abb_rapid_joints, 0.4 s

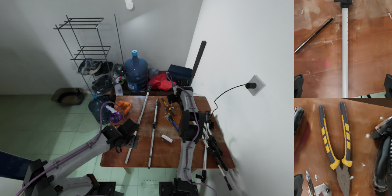R joints -7 132 120 -51 -8 -16, 556 -277 126, 46 9 -88, 19 -98 0, 89. L joints -44 78 60 -55 -12 -29, 229 55 151, 35 -6 -93, -23 -97 -3, 89. Camera -48 -64 839, 66 1 -75, 0 -100 -1
T_ROB_R: MoveAbsJ [-7.5,131.7,119.7,-50.9,-8.5,-16.1], vmax, fine, tool0;
T_ROB_R: g_MoveTo 88.9;
T_ROB_L: MoveAbsJ [-44.4,77.9,60.2,-55.1,-11.9,-29.1], vmax, fine, tool0;
T_ROB_L: g_MoveTo 88.5;

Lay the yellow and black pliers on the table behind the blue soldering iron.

T_ROB_R: MoveAbsJ [-7.5,129.9,119.5,-49.6,-9.1,-15.8], vmax, fine, tool0;
T_ROB_R: g_MoveTo 89.6;
T_ROB_L: g_MoveTo 89.5;
